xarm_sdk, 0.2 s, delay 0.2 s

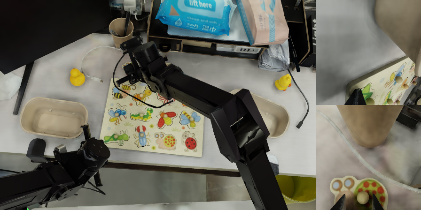R 498 70 15, 59 39 -71, 54 -84 -1, 24. L 235 147 19, 63 -14 -76, 77 17 61, 0. Camera -3 -2 850, 40 -1 -91, 3 -100 2
right.set_servo_cartesian([497.8, 69.7, 14.5, -179.0, -44.9, 31.7])
right.set_gripper_position(235)
left.set_servo_cartesian([235.1, 147.1, 18.7, 141.3, 12.5, 92.8])
left.set_gripper_position(0)

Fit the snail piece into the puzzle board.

right.set_servo_cartesian([497.4, 65.7, 9.7, -179.7, -44.0, 31.8])
right.set_gripper_position(145)
